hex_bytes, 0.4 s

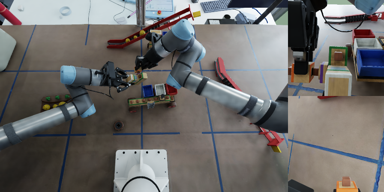R -21 590 362, -58 81 -5, 79 58 19, 32. L -63 611 294, 82 55 18, 17 7 -98, 32. Camera 699, 1 95 32, 100 -1 0

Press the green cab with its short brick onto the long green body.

7D57FF7FA800800800FFE800800800800800800FEC
